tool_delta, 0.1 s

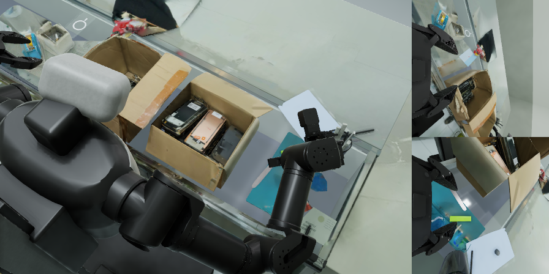R 242 1150 579, -32 88 35, 93 21 31, 92. L -522 942 854, 67 60 44, 56 -1 -83, 92. Camera 1216, 0 87 50, 100 0 0

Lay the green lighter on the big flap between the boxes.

R507503516497485500500
